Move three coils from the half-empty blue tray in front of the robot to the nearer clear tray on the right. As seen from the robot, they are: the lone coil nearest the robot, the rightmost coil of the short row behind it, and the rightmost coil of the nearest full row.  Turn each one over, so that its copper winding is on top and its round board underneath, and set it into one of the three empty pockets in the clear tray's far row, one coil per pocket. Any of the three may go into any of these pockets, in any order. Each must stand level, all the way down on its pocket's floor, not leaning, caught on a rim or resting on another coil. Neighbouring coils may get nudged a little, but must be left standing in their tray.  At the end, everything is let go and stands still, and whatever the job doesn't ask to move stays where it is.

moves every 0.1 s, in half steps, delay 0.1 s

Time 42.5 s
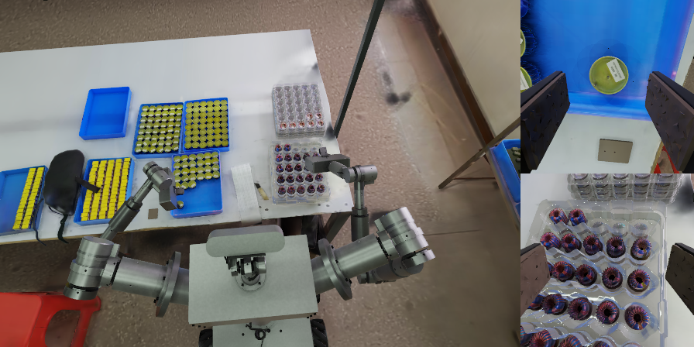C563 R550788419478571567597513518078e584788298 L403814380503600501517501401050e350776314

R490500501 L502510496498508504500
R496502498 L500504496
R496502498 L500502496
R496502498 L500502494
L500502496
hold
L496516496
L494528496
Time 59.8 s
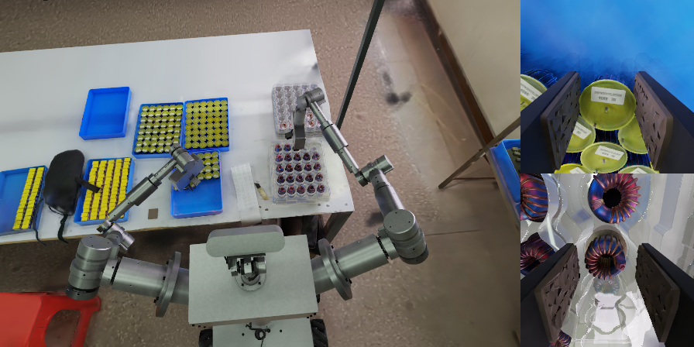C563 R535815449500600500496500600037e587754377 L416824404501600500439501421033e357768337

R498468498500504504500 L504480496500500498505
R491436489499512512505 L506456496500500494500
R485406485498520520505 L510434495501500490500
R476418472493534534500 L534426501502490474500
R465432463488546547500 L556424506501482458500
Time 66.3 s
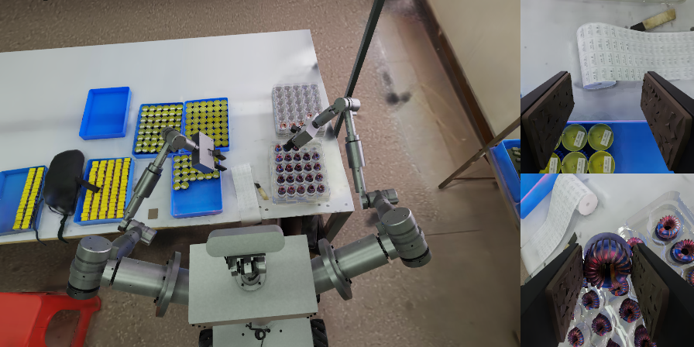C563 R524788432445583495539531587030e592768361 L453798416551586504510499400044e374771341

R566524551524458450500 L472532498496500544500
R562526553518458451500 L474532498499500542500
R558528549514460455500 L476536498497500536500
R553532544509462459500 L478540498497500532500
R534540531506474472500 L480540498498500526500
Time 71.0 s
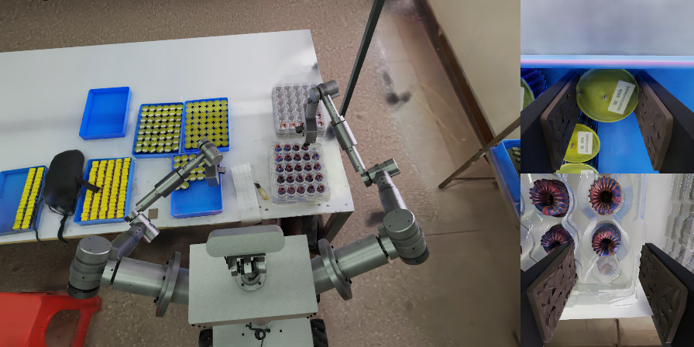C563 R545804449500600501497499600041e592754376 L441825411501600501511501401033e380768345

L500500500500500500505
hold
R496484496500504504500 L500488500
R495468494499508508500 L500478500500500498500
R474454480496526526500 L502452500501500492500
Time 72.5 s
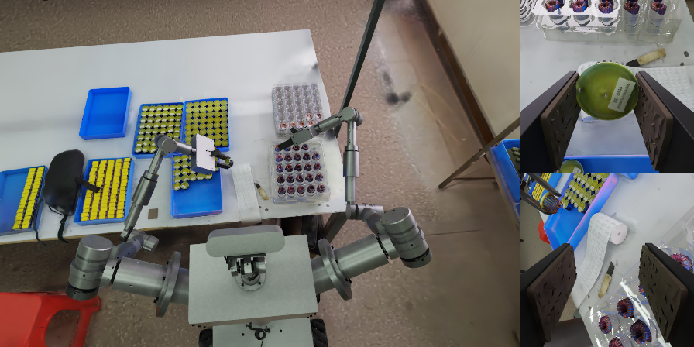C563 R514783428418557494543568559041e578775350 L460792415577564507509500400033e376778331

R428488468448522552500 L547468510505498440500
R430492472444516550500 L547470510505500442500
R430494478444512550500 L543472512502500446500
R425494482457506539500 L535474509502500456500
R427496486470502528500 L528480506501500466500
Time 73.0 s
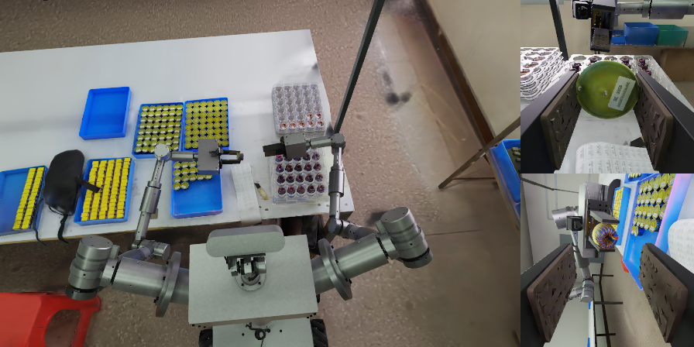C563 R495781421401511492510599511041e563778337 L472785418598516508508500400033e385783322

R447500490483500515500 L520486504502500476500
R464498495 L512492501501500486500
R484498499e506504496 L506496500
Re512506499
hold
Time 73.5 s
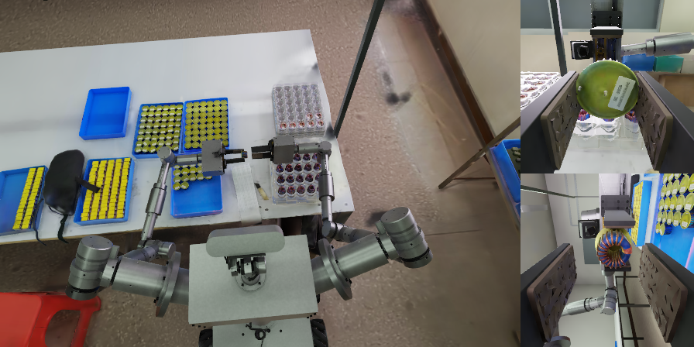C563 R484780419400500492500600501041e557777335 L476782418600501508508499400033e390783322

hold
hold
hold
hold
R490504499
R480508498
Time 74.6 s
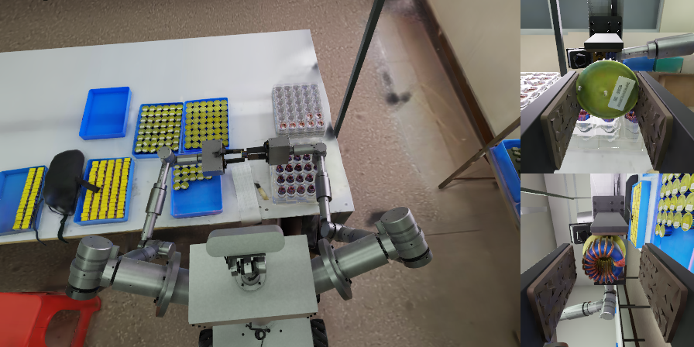C563 R478782419400500492500600500041e556777334 L476782418600501508508499400033e390783322

R498502498500500498495
R500500500500500500490
R500500500500500500490
R500500500500500500490
R500500500500500500490
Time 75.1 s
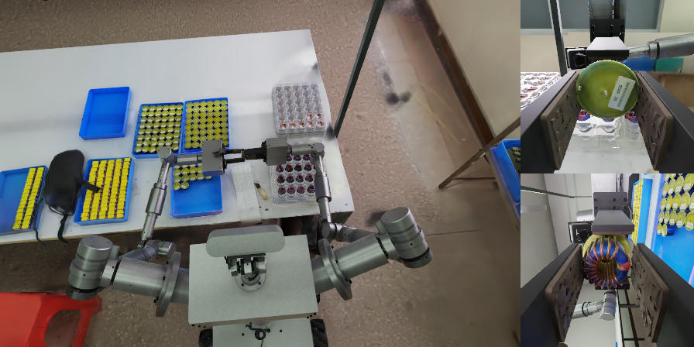C563 R477782418400500492500600500030e557778334 L476782418600501508508500400033e390783322

R500500500500500500495
R500500500500500500495
R500500500500500500495
R500500500500500500505
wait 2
L500500500500500500514
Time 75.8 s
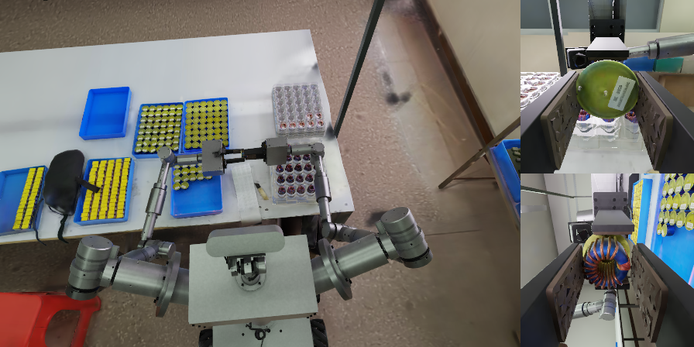C563 R477781418400500492500600500030e557778334 L476782418600501508508500400033e390783322

L500500502500500500511
hold
hold
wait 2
R516500501 L484498499
R532500503 L468496497
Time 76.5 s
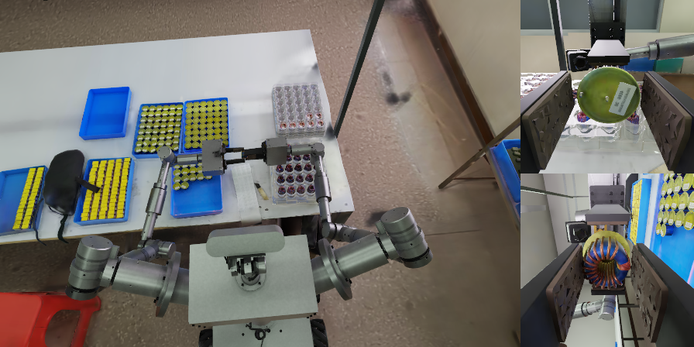C563 R477782418400501492501600500030e558778334 L476782418600500508508500400044e390783322

R565502509522500482500 L454494496
R591504515541498465500 L440494495
R599506520550492456500 L436494495
R599504522554488452500 L438494495
R595506522554482452500 L454496496
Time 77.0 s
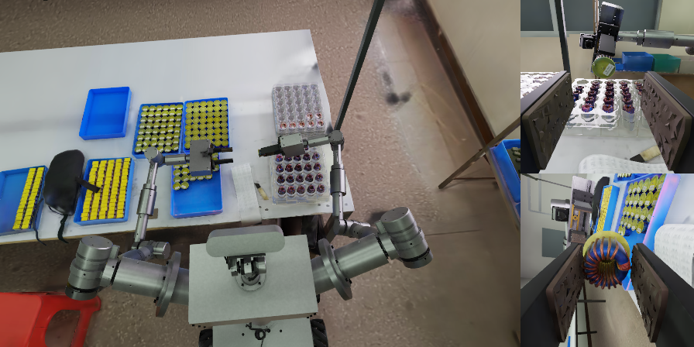C563 R498783422404528493525592529030e570779339 L462780417600500508508500400044e384783321

R594506524552478450500 L470498498
R592508527548474450500 L484498499
R592510531544470451500 L496500500
R591514537542464449500
R589516541538462449500
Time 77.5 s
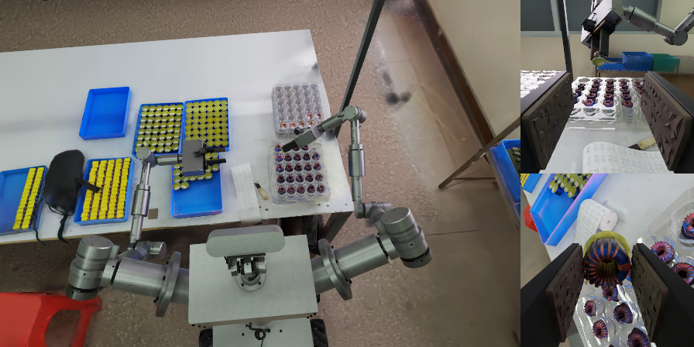C563 R523786429430571494544550574030e588774354 L457779417600500508508500400044e381784320

R585518545534458449500
R582522549530456448500
R580524553524456450500
R574530552518456451500
R566534549514460455500
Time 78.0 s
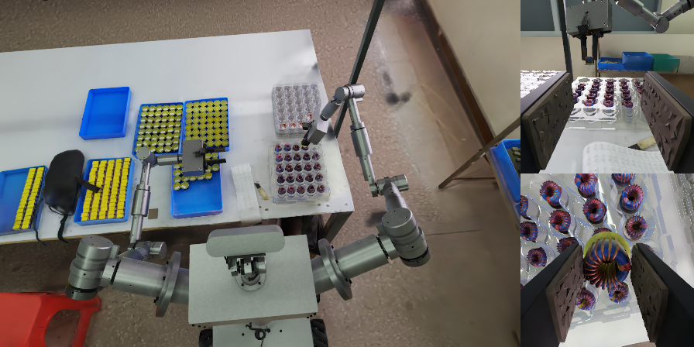C563 R545792441472596497520509598030e600761369 L457779417600500508508500400044e381784320

R561534545511464459500
R542546529506476470500
R525552518501486484500
R509542507500492494500
R502530500
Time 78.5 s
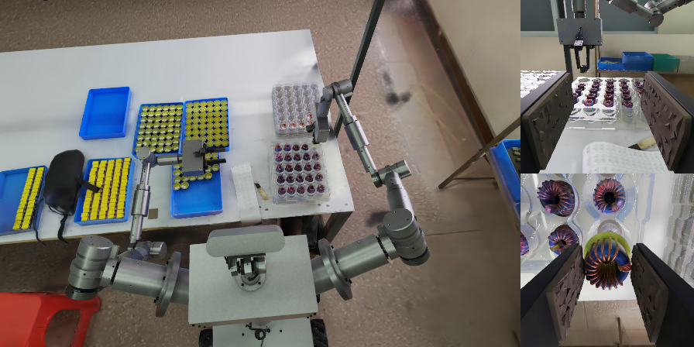C563 R557804449500600500497500600030e601754375 L457779417600500508508500400044e381784320

R500516500
R500504500
hold
hold
R498514500
R498528500
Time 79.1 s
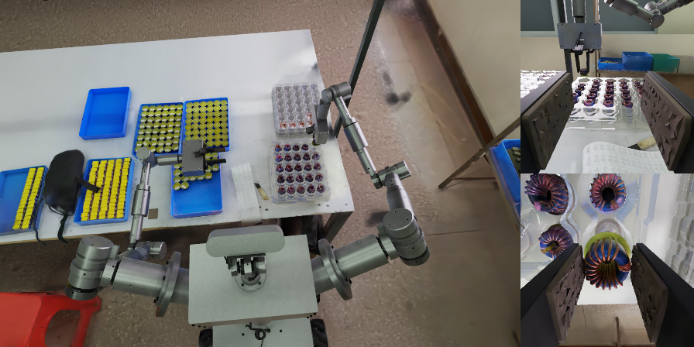C563 R557806449500600500496500600030e601755374 L457779417600500508508500400044e381784320

R498532500
R500532498
R500528498
R500524500
R500512500
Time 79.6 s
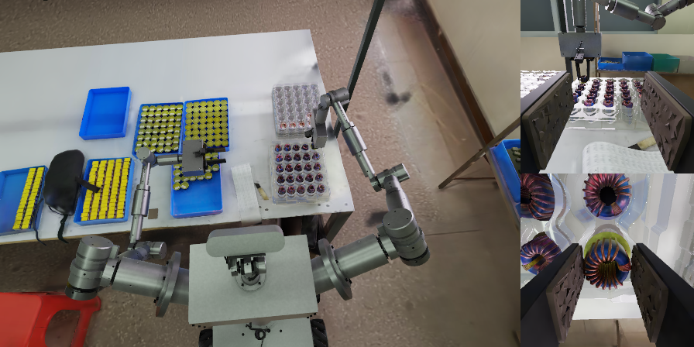C563 R556814449500600501496499600030e601757372 L457779417600500508508500400044e381784320

hold
hold
hold
R500500500500500500514
R500500500500500500507
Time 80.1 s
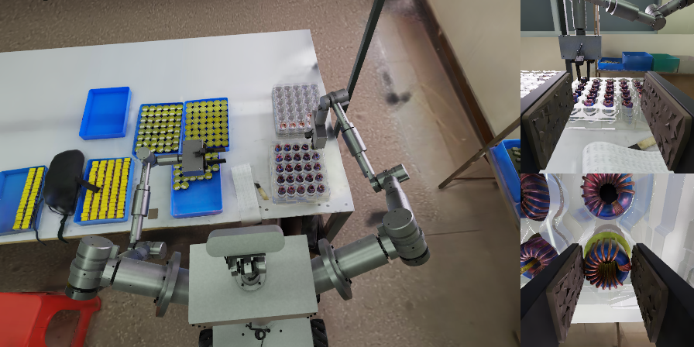C563 R557815449500600500496500600034e601758372 L457779417600500508508500400044e381784320

hold
hold
hold
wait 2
R498482500
R496466498
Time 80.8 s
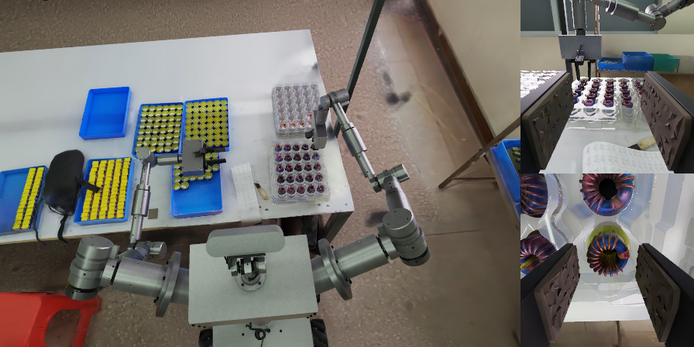C563 R557815449500600500496500600037e601758372 L457779417600500508508500400044e381784320

R491450493
R483438491
R473430488500502500510
R465432483500502500510
R473450488500500500505
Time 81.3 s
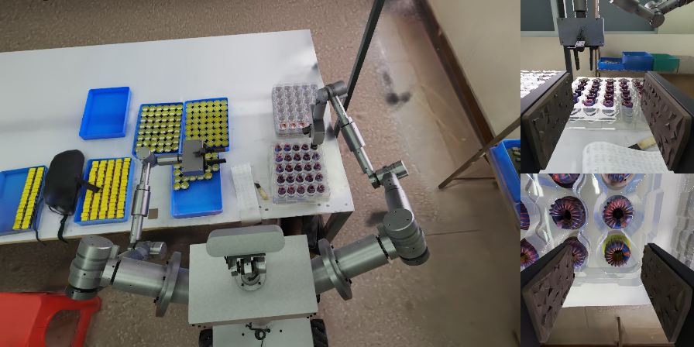C563 R552801446500600500496500600045e599755375 L457779417600500508508500400044e381784320

R483470493
R492486497
R500496500
hold
hold
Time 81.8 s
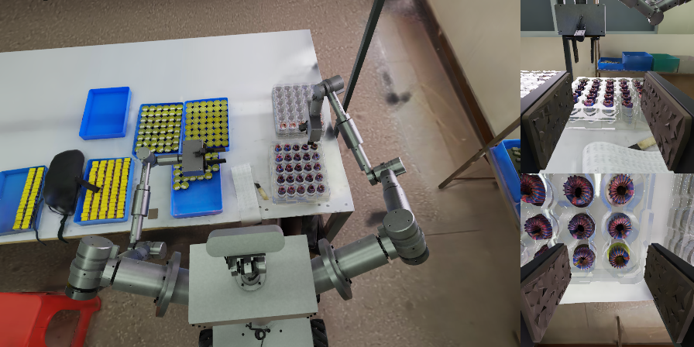C563 R548794445500600500496500600049e597753377 L457779417600500508508500400044e381784320

hold
hold
hold
hold
hold
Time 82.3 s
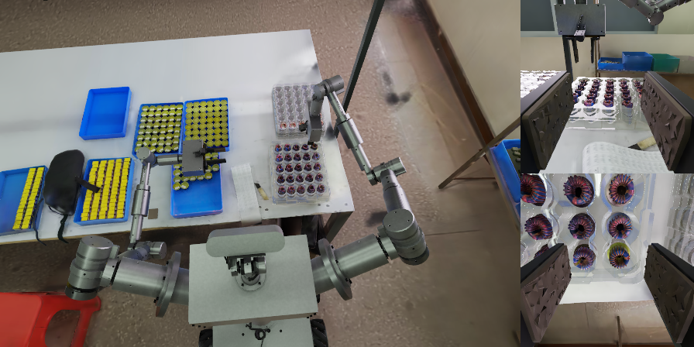C563 R548794445500600500496500600049e597753377 L457779417600500508508500400044e381784320

hold
hold
hold
hold
hold
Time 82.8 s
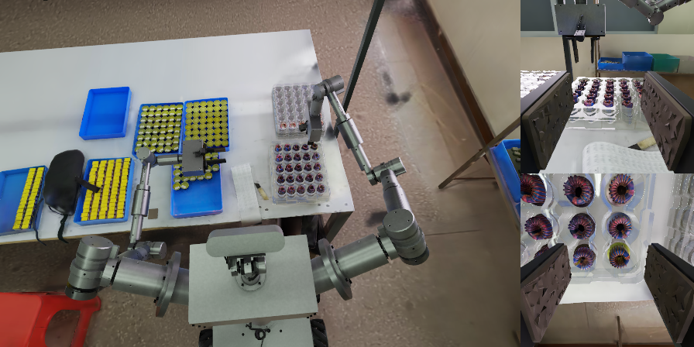C563 R548794445500600500496500600049e597753377 L457779417600500508508500400044e381784320

done
